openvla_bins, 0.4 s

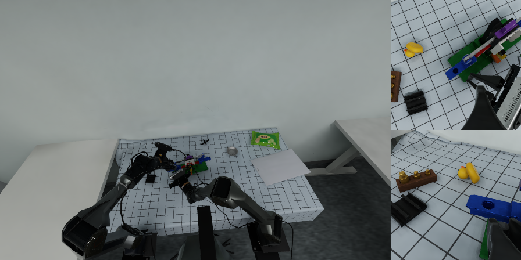R -125 269 967, -53 -30 79, 82 -42 39, 12. L -139 167 809, 25 18 95, 91 28 -30, 39. Camera 984, -3 -66 -75

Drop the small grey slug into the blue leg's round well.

117 117 133 144 125 137 0 128 128 128 128 128 128 100
